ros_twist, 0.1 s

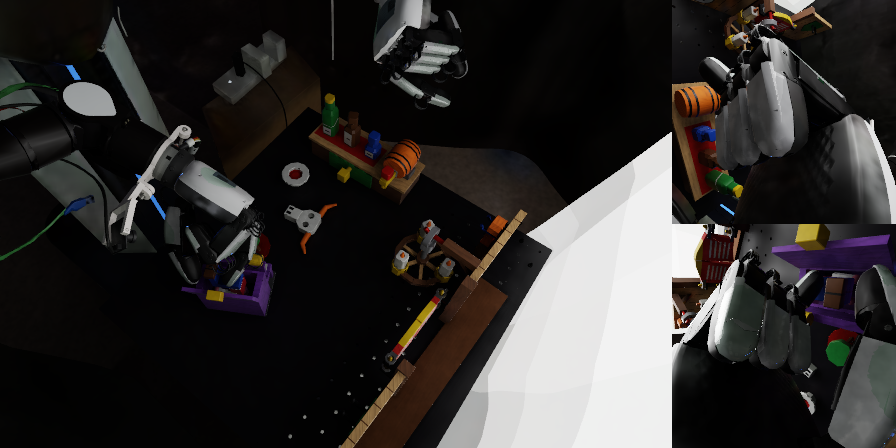R 361 -127 102, 17 -29 -94, -87 -49 -1, 28, tips 38 98 70, 40 45 75, 24 75 5, 40 72 -8, 55 71 -20. L 472 265 194, 56 11 -82, 18 -98 -1, 42, tips 16 -106 82, 17 -38 84, 14 -73 18, 31 -74 7, 48 -74 -3. Camera 628 -214 665, -28 38 -88, 80 59 0

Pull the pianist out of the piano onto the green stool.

right_twist: {linear: {x: 0.001, y: -0.003, z: -0.003}, angular: {x: 0.00, y: 0.00, z: 0.00}}
right_gripper: {position: 0.024}
right_thumb: {thumb_x: 0.000, thumb_y: 0.000, thumb_z: 0.000}
right_index: {index_x: 0.000, index_y: 0.000, index_z: 0.000}
right_middle: {middle_x: 0.000, middle_y: 0.000, middle_z: 0.000}
right_ring: {ring_x: 0.000, ring_y: 0.000, ring_z: 0.000}
right_little: {little_x: 0.000, little_y: 0.000, little_z: 0.000}
left_twist: {linear: {x: 0.000, y: 0.000, z: 0.000}, angular: {x: 0.00, y: 0.00, z: 0.00}}
left_gripper: {position: 0.047}
left_thumb: {thumb_x: 0.000, thumb_y: 0.000, thumb_z: 0.000}
left_index: {index_x: 0.000, index_y: 0.000, index_z: 0.000}
left_middle: {middle_x: 0.000, middle_y: 0.000, middle_z: 0.000}
left_ring: {ring_x: 0.000, ring_y: 0.000, ring_z: 0.000}
left_little: {little_x: 0.000, little_y: 0.000, little_z: 0.000}
